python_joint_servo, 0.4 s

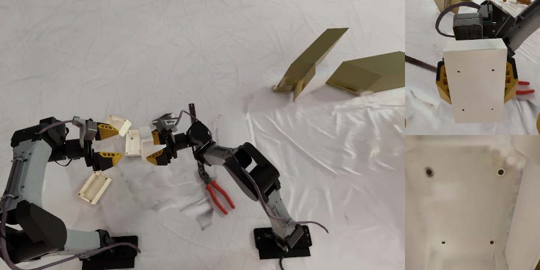R joints 41 133 76 73 -64 34, 300 145 177, -27 95 13, 89 30 -34, 67. L joints 16 95 78 -85 74 84, 303 230 246, 21 -93 -29, -91 -29 29, 93. Camera 42 -28 886, 39 -2 -92, -6 -100 0
right.servo_j([0.708, 2.325, 1.330, 1.268, -1.122, 0.597])
right.gripper.move(0.067)
left.servo_j([0.271, 1.653, 1.359, -1.484, 1.284, 1.472])
left.gripper.move(0.093)

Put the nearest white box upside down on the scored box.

right.gripper.move(0.047)
left.servo_j([0.137, 1.510, 1.145, -0.969, 1.272, 0.962])
left.gripper.move(0.094)
